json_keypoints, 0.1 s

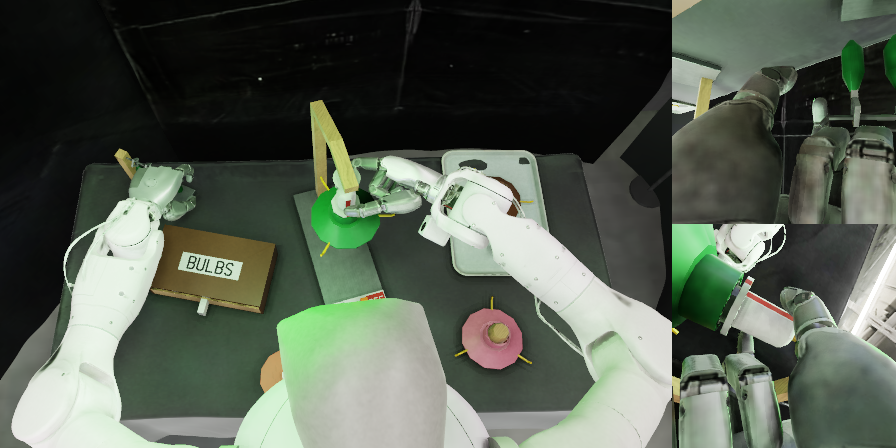R 460 3 326, -28 91 -31, -95 -22 20, 45, tips -52 -67 200, -49 -122 200, -26 -78 97, -6 -80 91, 13 -86 81. L 599 331 107, 37 -19 -91, 92 16 35, 28, tips -45 78 195, -45 116 195, -25 79 97, -4 81 92, 15 86 82. Camera 48 38 1169, 40 -2 -92, -3 -100 0
{"right": {"points": [493.4, -106.0, 363.4, 490.9, 10.4, 319.6, 428.7, -4.3, 332.8], "thumb": [-52.5, -67.4, 199.8], "index": [-49.0, -122.4, 199.6], "middle": [-25.7, -77.6, 96.6], "ring": [-5.6, -80.4, 90.6], "little": [13.1, -86.4, 80.6]}, "left": {"points": [554.4, 353.1, 216.0, 621.3, 334.7, 115.1, 576.8, 327.0, 98.5], "thumb": [-45.3, 78.4, 194.6], "index": [-45.1, 115.5, 195.2], "middle": [-24.8, 78.6, 97.2], "ring": [-3.9, 80.8, 92.5], "little": [14.8, 85.6, 82.0]}}

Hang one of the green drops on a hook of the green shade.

{"right": {"points": [493.3, -106.1, 363.5, 492.1, 10.5, 319.4, 427.7, -4.5, 333.1], "thumb": [-52.3, -67.9, 199.8], "index": [-48.7, -121.6, 199.5], "middle": [-25.6, -77.5, 96.7], "little": [13.0, -86.5, 80.5]}, "left": {"points": [554.8, 353.1, 216.1, 622.4, 335.1, 115.5, 576.4, 327.3, 98.3], "thumb": [-45.2, 78.7, 194.5], "middle": [-24.8, 78.5, 97.3], "little": [14.7, 85.7, 81.8]}}
